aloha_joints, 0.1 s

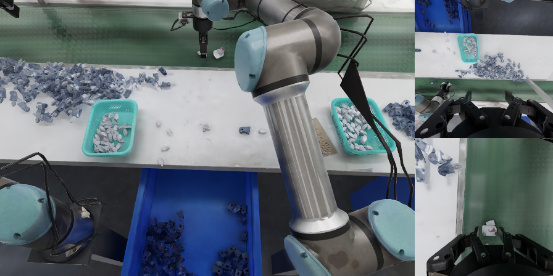R joints 111 -30 45 -105 -90 107, 742 40 19, -1 0 -100, 100 6 -1, 56. L joints 73 -127 112 -102 -81 -16, 368 455 425, 47 2 -88, -2 100 1, 88. Camera -118 -16 750, 51 3 -86, 4 -100 -1
[1.279, -2.211, 1.961, -1.788, -1.421, -0.272, 1.00, 1.935, -0.520, 0.783, -1.824, -1.570, 1.876, 0.64]

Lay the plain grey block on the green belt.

[1.279, -2.211, 1.961, -1.788, -1.421, -0.272, 1.00, 1.935, -0.555, 0.735, -1.747, -1.570, 1.876, 0.63]
